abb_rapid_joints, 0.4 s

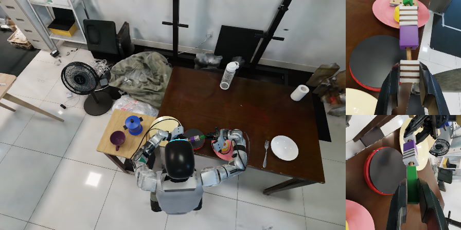R joints -34 -64 15 37 27 -72 82, 261 -189 154, 21 82 -53, 59 33 74, 15. L joints -54 26 -42 16 -29 20 -57, 262 -73 103, -12 -91 -39, -99 7 16, 23. Camera -149 32 1163, 49 -3 -87, -6 -100 0
T_ROB_R: MoveAbsJ [-34.0,-64.4,15.1,36.7,26.9,-72.2,82.2], vmax, fine, tool0;
T_ROB_R: g_MoveTo 14.7;
T_ROB_L: MoveAbsJ [-54.1,26.2,-41.9,15.9,-29.2,20.5,-56.7], vmax, fine, tool0;
T_ROB_L: g_MoveTo 22.7;

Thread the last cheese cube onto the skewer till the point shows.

T_ROB_R: MoveAbsJ [-34.0,-64.5,15.1,36.7,27.0,-72.1,82.1], vmax, fine, tool0;
T_ROB_R: g_MoveTo 0.0;
T_ROB_L: MoveAbsJ [-53.7,26.7,-41.6,15.4,-29.1,20.7,-56.6], vmax, fine, tool0;
T_ROB_L: g_MoveTo 0.0;
